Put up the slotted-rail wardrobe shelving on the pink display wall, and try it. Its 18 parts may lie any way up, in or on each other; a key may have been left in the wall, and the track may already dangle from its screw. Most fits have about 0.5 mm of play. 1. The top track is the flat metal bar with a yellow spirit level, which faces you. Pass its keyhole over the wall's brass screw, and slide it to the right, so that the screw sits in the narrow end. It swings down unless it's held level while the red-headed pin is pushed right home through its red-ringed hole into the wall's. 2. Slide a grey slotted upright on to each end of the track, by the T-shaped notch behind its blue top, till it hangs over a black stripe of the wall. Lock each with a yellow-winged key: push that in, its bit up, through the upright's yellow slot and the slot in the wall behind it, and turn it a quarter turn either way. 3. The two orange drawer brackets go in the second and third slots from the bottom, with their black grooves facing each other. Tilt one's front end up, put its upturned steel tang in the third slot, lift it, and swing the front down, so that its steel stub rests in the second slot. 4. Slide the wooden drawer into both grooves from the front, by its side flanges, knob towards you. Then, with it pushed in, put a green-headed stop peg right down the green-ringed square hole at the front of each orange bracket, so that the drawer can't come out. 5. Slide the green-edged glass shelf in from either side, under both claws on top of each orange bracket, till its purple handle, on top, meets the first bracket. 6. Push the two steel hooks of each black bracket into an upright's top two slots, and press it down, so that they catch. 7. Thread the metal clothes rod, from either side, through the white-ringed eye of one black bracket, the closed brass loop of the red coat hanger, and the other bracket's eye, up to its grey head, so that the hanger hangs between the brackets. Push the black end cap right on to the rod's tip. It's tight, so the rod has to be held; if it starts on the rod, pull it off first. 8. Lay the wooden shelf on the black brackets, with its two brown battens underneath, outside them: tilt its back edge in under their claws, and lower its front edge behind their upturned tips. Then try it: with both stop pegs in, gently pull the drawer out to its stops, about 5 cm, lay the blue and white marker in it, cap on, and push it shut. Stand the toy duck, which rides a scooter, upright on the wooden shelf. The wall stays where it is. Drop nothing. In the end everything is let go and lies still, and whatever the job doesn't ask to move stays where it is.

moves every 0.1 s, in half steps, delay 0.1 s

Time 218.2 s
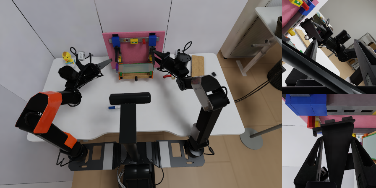C560 R511648397427500569500600501041 L462627368583481552521425438055

R503500512502502504490
R503498512
R501500510
R499498510
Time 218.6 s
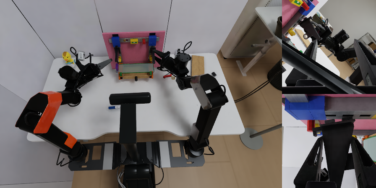C560 R512648399428498569498600500041 L462627368583481552521425438055

R494498506
R492498503
R500500500500500500490
R500500500
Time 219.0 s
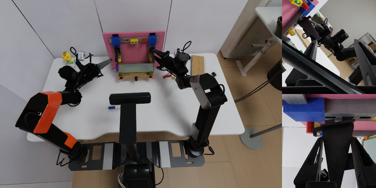C560 R511648400427498569498600500041 L462627368583481552521425438055

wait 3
R496500498
R494500498
R500504500
R506510502
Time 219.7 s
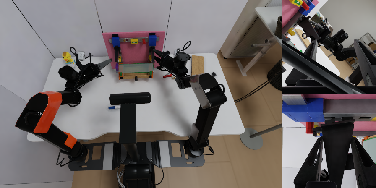C560 R511648400427498569498600500041 L462627368583481552521425438055

R506508502
R504510502498500500490
R504512502496502500490
R500506504496502504490
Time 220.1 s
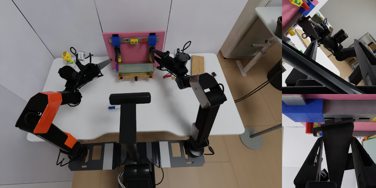C560 R511649400427498568498600501041 L462627368583481552521425438055

R494502504498502508490
R494500506496502498490
R498500506495504486490
R500500500500500500490
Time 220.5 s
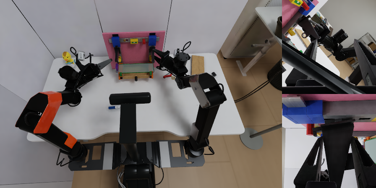C560 R511648401428499569497600499041 L462627368583481552521425438055

R500500500500500500490
hold
hold
hold
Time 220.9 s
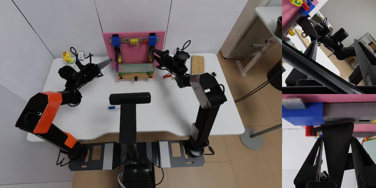C560 R510648401428500569499600498041 L462627368583481552521425438055

hold
R502508500500500504490
R506512500500500508490
R502506500498500500490
R498502500495500490490
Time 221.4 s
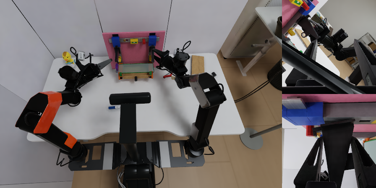C560 R511648401428498569497600499041 L462627368583481552521425438055

R500500502488500495490
R502500506484500507490
R500498508482500505490
R498496508480500497490
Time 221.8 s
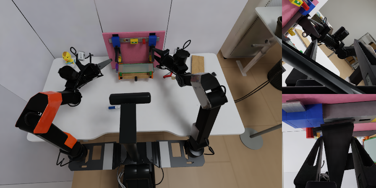C560 R511648402428505569498600491041 L462627368583481552521425438055

R500498506484500497490
R502498504492500500490
hold
hold
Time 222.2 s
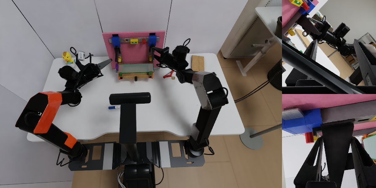C560 R511648403428511569499599483041 L462627368583481552521425438055

hold
hold
R498504500498504502490
R494510500496508502490
R494514500496506502490
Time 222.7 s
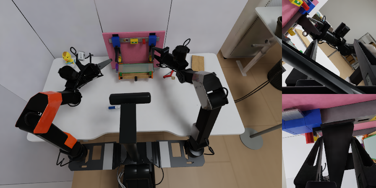C560 R511648403429511569499598483041 L462627368583481552521425438055

R498516500496504502490
R498518502494502500490
R498522502492502500490
R502524502492498498490
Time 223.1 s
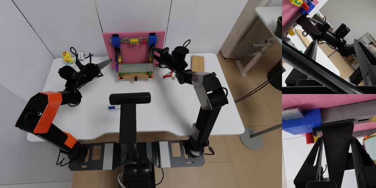C560 R510648403430510571497598483041 L462627368583481552521425438055

R508526502490492495490
R500526500492496496490
R494524500494504500490
R496514500498504500490
R502502500502502500490
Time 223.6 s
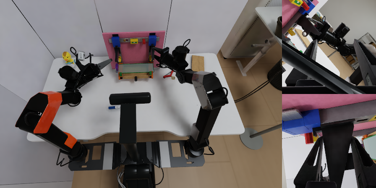C560 R511648403429511569498598482041 L462627368583481552521425438055

R502502500
R500506500
R500506498
R500506498
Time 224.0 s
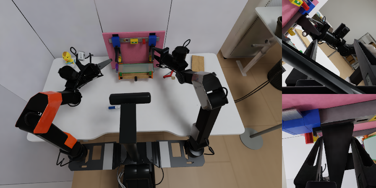C560 R510648403429511570498599483041 L462627368583481552521425438055

R498506498
R498506498
R500504500
R500504500
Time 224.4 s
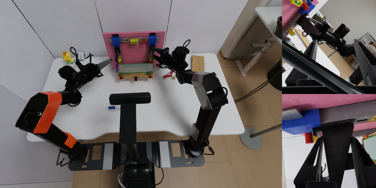C560 R510648403429510570498599483041 L462627368583481552521425438055

R498500500498504500490
R494498500496510500490
R496504500496510500490
R496510500496504502490
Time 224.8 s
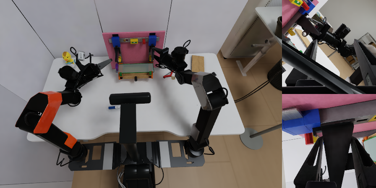C560 R510648403432511572498598483041 L462627368583481552521425438055

R496514500494502502490
R496518500494502500490
R502520502492496498490
R506520502492490498490
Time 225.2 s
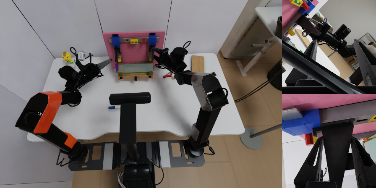C560 R510648403433511574497598482041 L462627368583481552521425438055

R504520502492488496490
R504520500492488494490
R496514500496500500490
R488508499498514506490
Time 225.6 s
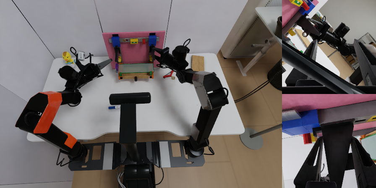C560 R511649403429513569500598482041 L462627368583481552521425438055

R494512500496508502490
R502514500494496498490
R504516500492488496490
R504518500490488495490
